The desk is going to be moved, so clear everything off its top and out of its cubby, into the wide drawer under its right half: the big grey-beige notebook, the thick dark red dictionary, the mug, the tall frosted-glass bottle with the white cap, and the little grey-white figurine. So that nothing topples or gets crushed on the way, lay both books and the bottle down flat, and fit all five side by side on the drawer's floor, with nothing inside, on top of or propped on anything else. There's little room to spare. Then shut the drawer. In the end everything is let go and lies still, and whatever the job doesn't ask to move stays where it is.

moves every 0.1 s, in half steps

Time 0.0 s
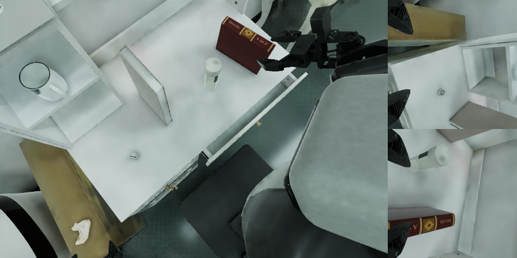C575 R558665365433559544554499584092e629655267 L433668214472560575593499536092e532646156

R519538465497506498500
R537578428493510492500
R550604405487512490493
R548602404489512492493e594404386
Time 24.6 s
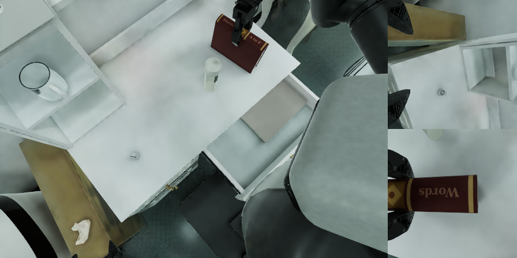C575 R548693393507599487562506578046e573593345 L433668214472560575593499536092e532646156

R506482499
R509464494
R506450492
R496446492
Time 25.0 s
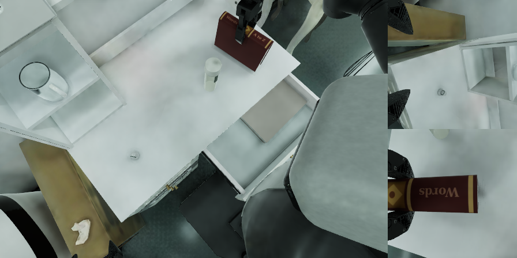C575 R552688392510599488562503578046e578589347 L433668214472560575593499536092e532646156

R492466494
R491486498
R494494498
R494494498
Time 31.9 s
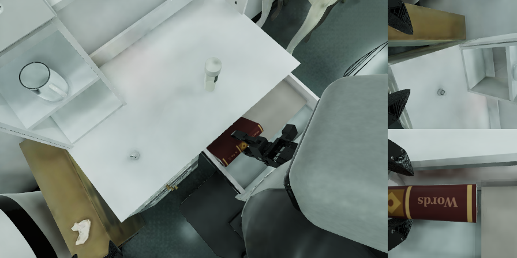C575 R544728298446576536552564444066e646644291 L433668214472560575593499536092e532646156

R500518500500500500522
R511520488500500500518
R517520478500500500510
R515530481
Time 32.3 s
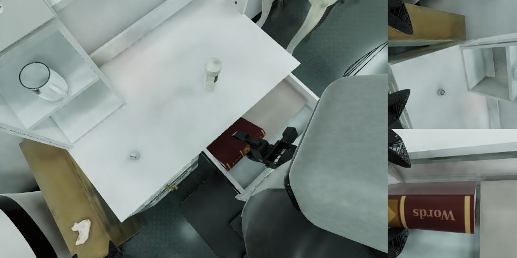C575 R546733296446576537552564444091e647645290 L433668214472560575593499536092e532646156

R502536491
R492538507
R486538515e488512483
R485540516e486514482
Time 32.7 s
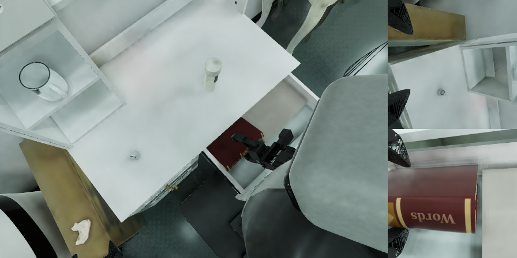C575 R545741297446576536553564444092e645646287 L433668214472560575593499536092e532646156

R492542511
R495534506
R491520508
R502506494
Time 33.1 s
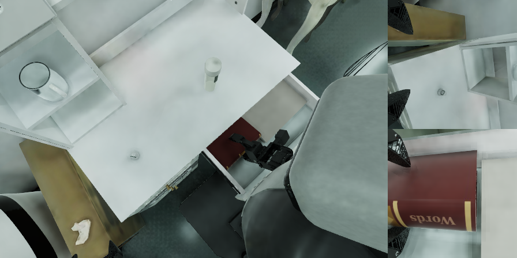C575 R544747297447576536553564444092e643648286 L433668214472560575593499536092e532646156

R516500479
R528498466
R533496460
R521498473
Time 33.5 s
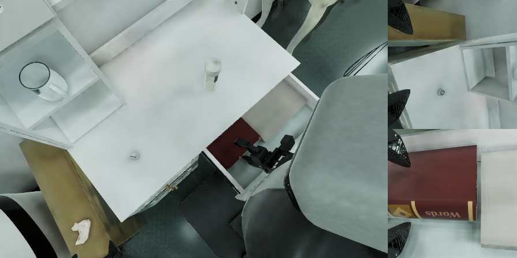C575 R549747292446576537552564444092e646647283 L433668214472560575593499536092e532646156

R504498491
hold
hold
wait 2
R500454500
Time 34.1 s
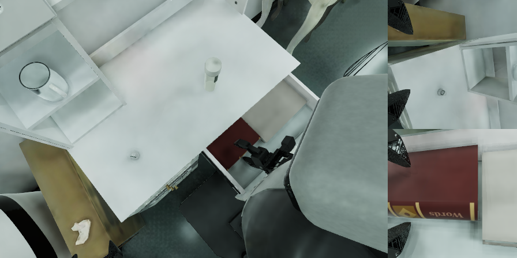C575 R550745292446576537552564444092e646646284 L433668214472560575593499536092e532646156

R497408500
R470406477505476504500
R452426458512452504500
R444450458520442503500e500486553
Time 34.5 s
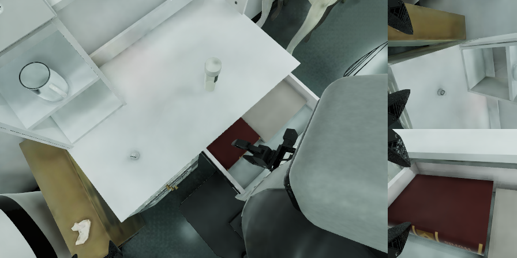C575 R545729289440573531560567457092e649642291 L433668214472560575593499536092e532646156

R440462457520438503500e495488549
R443470459520438503500
R438466466522438504500
R425460466524438505500
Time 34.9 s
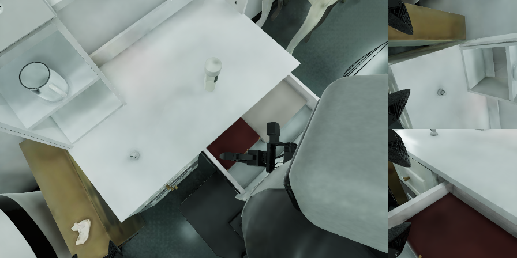C575 R532722278428569510569573498092e647640302 L433668214472560575593499536092e532646156

R416454471524440508500
R403446476523442513492
R392442480522442514492
R379440491526446515487e422516543
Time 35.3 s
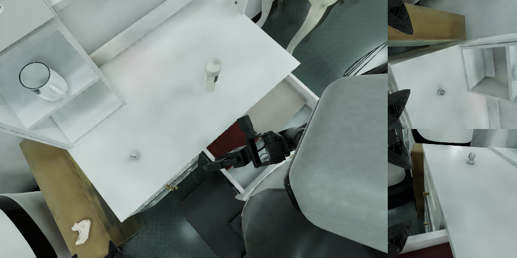C575 R511711270424563484552573544086e633640316 L433668214472560575593499536092e532646156

R372440500529452515491e405520536
R371450515539458512492
R370460522547458508495
R379472523551460506500
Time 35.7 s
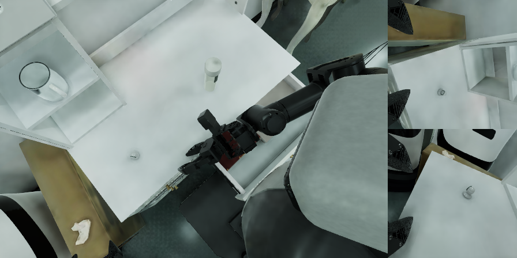C575 R487703272427565478528558576077e610643323 L433668214472560575593499536092e532646156

R385478528556464505500
R395490528559468502500e371484507
R398492528559468502500e374478497
R400492529556470502500
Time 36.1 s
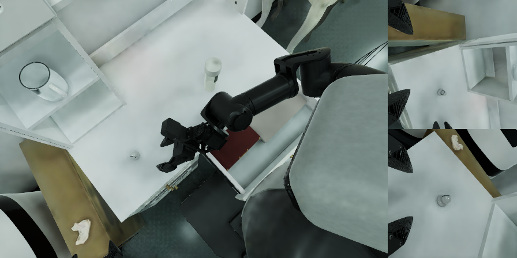C575 R466702278431571489506520598076e585639325 L433668214472560575593499536092e532646156

R399492531559470502500
R441494515534482501500
R479494501509494502500
R503506500
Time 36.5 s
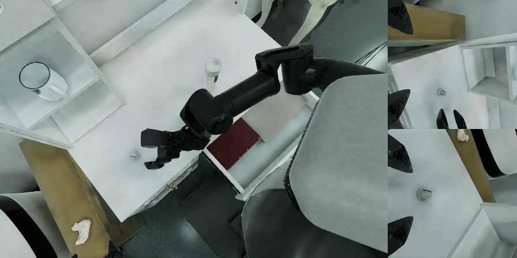C575 R456700280430572496495500600076e571634324 L433668214472560575593499536092e532646156

hold
hold
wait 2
R474524501500500500489
R446548502500500500489
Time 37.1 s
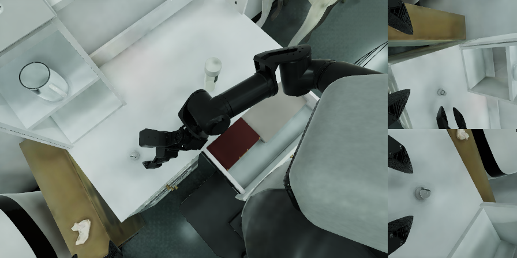C575 R454702281430572496495500600074e570634323 L433668214472560575593499536092e532646156

R441556498501500498481
R450554497501500498487
R462544497501500498491
R471536498
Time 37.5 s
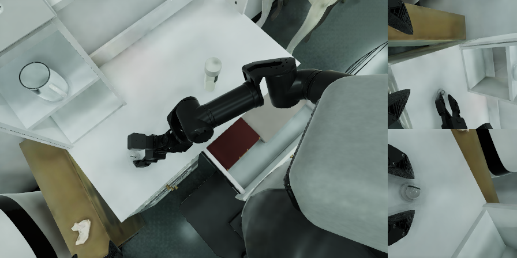C575 R442713281431572497495500600056e561635314 L433668214472560575593499536092e532646156

R484518495498500499460
R495506496498500499460
R500500497500500500460
R498500496500500500471
